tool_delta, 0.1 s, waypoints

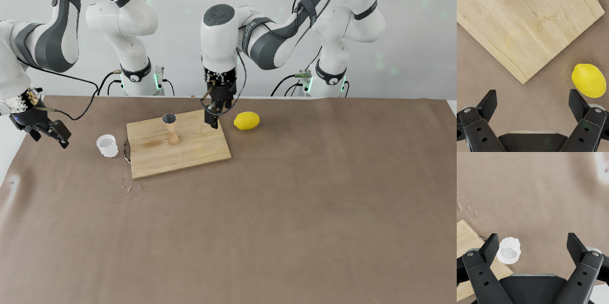R -493 715 541, 0 100 0, -96 0 28, 88. L -13 722 645, 1 100 0, 46 -1 89, 87. Camera 883, 1 81 58, 100 -1 0

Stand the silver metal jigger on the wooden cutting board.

R499500499500500500499 L417556490501502487499
